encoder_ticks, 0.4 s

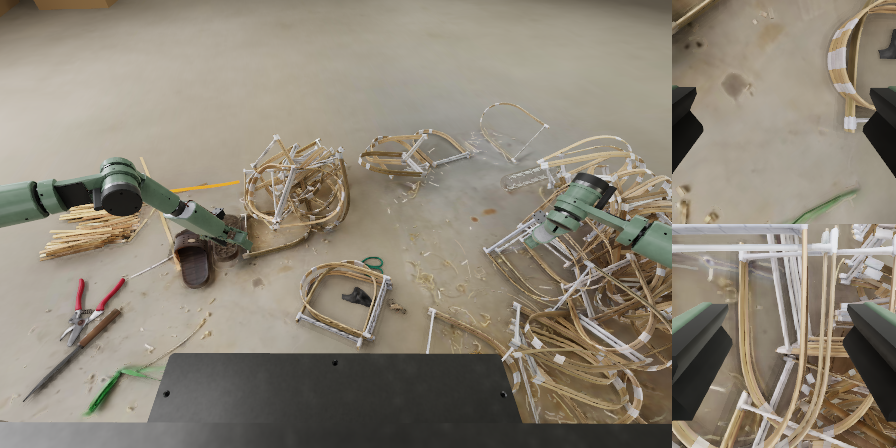R joints 138 -44 -141 -83 24 83 21, 694 -608 196, 51 -49 -71, 23 -72 66, 56. L joints 40 52 -28 -94 -67 56 -40, 619 258 228, 19 -41 -89, -38 -87 32, 74. Torso joints 16. Base. Camera 106 -1 899, 66 0 -75, 0 -100 0
3613,1543,443,1099,2324,2989,2291,56,2504,2638,1735,979,1288,2683,1589,74,16,0,0,2048

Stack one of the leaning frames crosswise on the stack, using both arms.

3591,1550,423,1217,2321,2854,2283,58,2504,2638,1735,979,1288,2683,1589,75,16,0,0,2048
